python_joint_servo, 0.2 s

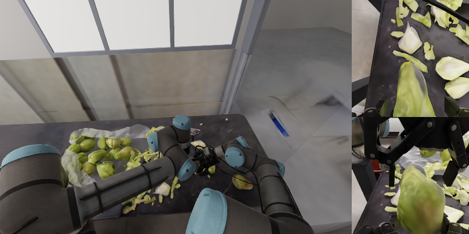R joints 59 -100 133 -88 -49 43, 349 -156 163, -2 79 -62, 100 3 1, 64. L joints 29 -80 99 -106 -97 20, 351 -109 197, -12 -2 -99, 98 16 -12, 87. Camera -44 -50 974, 70 -5 -71, -8 -100 -1
right.servo_j([1.023, -1.753, 2.321, -1.533, -0.853, 0.755])
right.gripper.move(0.064)
left.servo_j([0.514, -1.391, 1.724, -1.858, -1.690, 0.357])
left.gripper.move(0.087)

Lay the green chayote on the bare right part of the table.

right.servo_j([1.000, -1.762, 2.300, -1.492, -0.867, 0.730])
right.gripper.move(0.024)
left.servo_j([0.517, -1.397, 1.697, -1.824, -1.689, 0.359])
